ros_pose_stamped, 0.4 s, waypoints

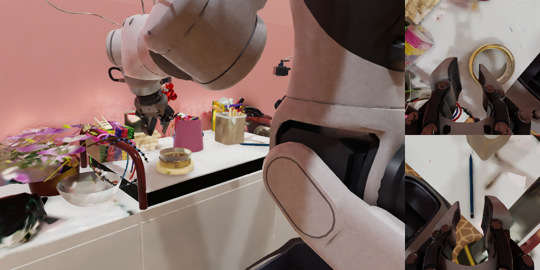R 318 -192 117, 47 49 -74, 72 -69 0, 30. L 371 234 102, 39 -44 -81, -75 -66 0, 25. Camera -312 627 279, 76 -60 -24, -61 -79 1
right_pose: {position: {x: 0.3179, y: -0.1915, z: 0.1166}, orientation: {x: -0.857, y: -0.367, z: -0.334, w: 0.142}}
right_gripper: {position: 0.0299}
left_pose: {position: {x: 0.3713, y: 0.2337, z: 0.1024}, orientation: {x: 0.866, y: -0.393, z: 0.281, w: 0.125}}
left_gripper: {position: 0.0245}

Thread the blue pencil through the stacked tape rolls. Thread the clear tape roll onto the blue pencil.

right_pose: {position: {x: 0.3147, y: -0.1895, z: 0.1100}, orientation: {x: -0.855, y: -0.375, z: -0.329, w: 0.143}}
right_gripper: {position: 0.0297}
left_pose: {position: {x: 0.3698, y: 0.2342, z: 0.0958}, orientation: {x: 0.864, y: -0.401, z: 0.275, w: 0.130}}
left_gripper: {position: 0.0241}
